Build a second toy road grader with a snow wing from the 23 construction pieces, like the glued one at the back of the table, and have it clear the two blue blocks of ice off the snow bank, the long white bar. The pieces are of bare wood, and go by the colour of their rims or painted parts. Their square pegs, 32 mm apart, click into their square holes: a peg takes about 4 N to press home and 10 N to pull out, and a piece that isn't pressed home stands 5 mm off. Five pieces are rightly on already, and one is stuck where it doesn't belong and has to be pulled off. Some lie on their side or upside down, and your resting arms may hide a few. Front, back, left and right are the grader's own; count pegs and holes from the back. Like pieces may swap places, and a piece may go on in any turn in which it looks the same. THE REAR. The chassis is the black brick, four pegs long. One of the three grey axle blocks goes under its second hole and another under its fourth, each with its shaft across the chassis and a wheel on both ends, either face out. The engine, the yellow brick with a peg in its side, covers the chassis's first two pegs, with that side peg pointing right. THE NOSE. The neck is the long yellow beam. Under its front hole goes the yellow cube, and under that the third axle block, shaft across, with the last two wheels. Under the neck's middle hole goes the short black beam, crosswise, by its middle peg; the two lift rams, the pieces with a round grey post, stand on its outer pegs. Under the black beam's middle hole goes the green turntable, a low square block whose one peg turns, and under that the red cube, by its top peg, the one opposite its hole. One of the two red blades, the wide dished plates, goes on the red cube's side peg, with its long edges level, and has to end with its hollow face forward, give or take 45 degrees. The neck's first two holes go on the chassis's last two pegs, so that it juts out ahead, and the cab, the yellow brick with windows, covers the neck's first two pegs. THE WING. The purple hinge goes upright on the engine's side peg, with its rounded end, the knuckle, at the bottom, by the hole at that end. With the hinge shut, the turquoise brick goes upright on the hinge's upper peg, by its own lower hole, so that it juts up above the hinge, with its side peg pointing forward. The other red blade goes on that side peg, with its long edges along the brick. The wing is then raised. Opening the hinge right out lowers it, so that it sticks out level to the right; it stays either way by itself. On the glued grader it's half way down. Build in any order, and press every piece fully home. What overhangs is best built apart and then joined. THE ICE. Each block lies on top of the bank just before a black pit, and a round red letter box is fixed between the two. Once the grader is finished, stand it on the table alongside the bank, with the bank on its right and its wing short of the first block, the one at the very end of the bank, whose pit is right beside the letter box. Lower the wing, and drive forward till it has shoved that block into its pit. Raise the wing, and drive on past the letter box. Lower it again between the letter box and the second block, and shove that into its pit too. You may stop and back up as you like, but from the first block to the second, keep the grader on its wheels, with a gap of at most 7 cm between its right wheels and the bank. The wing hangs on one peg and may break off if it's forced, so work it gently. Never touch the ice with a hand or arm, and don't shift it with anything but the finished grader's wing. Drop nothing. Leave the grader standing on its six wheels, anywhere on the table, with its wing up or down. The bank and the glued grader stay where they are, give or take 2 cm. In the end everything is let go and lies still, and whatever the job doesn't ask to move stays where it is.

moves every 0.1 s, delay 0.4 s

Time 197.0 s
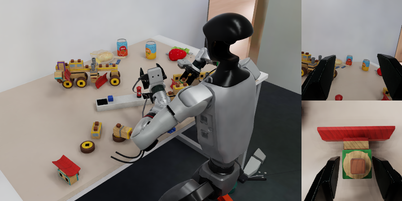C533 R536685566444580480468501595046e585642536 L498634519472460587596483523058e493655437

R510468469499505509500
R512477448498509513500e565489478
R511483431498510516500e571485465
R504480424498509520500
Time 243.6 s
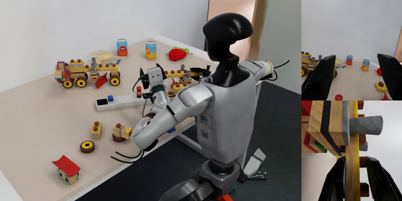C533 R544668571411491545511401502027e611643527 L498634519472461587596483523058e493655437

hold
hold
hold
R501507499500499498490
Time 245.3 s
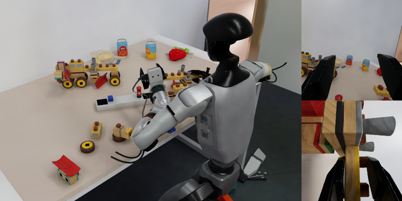C533 R543671571410490543512401502027e609645527 L498634519472461587596483523058e493655437

R503517496496500494490
R503517496496500494490
R503517496496500494490
R503517496497500494490
R503517496497500494490
R501505499499500498516
R499494501501500502516
R499494501501500502511
R499492502501500503500
R499492502501501503500
R499492502501501503500
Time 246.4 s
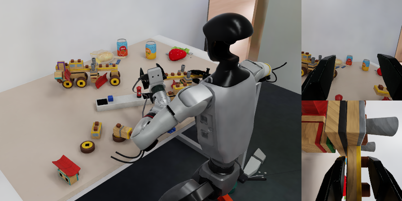C533 R544672571410492544509400502035e609645527 L498634519472461587596483523058e493655437

R499492502502501503500
R500493502
R500494502
R500497501
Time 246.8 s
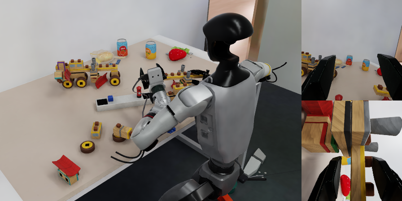C533 R543672571410493543509400503041e609645527 L498634519472461587596483523058e493655437

R500498501
hold
hold
hold
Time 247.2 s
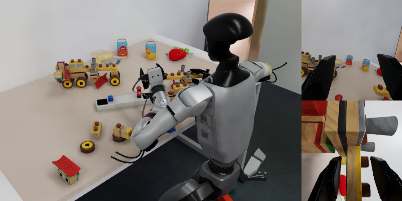C533 R543671571411491544510401501041e609645527 L498634519472461587596483523058e493655437

R508501496 L489507498496495497508
R516502493 L476515495491490493508
R521503489 L462524490486483489505
R520502488 L455529485484480487500
R519498488 L453532480482478486500
R518494489 L453533476482478485500
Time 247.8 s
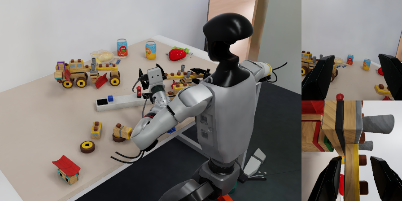C533 R545671571411490544511401501041e610644526 L496636519468463587595482527064e493654436

R511487492498499499500 L455534471482478484500
R504482496496499499500 L457535467482478483500
R497479500494500498500 L460534462482479483500
R494481502492500497500 L463533459482480482500
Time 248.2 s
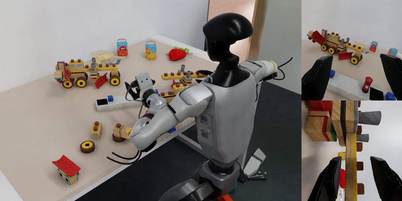C533 R553671567411490545511401501041e614641525 L481646513443487582582476553066e492650431

R489480505487500495500 L467533455482480482500
R485479508484500493500 L470532453482480481500
R479479512477500490500 L473531449482481481500
R475483514471501487500 L476528446483482481500
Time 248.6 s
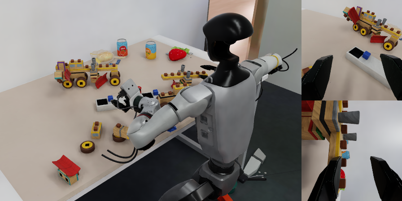C533 R554664567411493545509400504041e617633524 L466659500425518563560477577066e492644426

R474488514466501486500 L481525447484485482500
R475494512464502484500 L484520449486487483500
R481500509467502485500 L487513456489491485500
R487504507469503485500 L483497462492493491500e525546481
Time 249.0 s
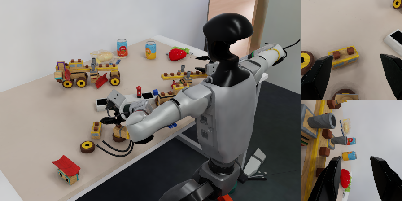C533 R548656571411512544499403523041e616624525 L456670483420547538536487592066e492635421

R492507503470503484500 L479493477493497498500
R492506500471503484500 L481501488495499501500
R495508493468503483500 L487503495497500502500
R496512488464504481500 L493503496e503513504
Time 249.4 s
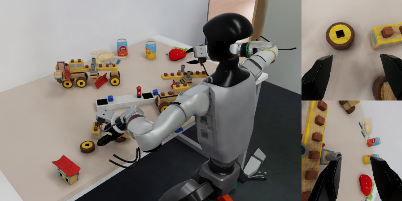C533 R538653574416542533483421558041e611624529 L453681465431570517520496598066e497637414

R499514484464504481500 L496501497e504514503
R500515482465504482500 L496498497
R503519484472503484500 L495497495498499502500
R502520487479502487500 L497498496
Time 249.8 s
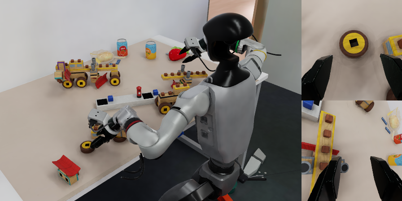C533 R533653572426565514471450582041e602626534 L449681462432572514519499598066e499643414

R500519493489502492500 L498499497e503511503
R495516497496501496500 L499499498e504513504
R496510499
R498506500 L498499499
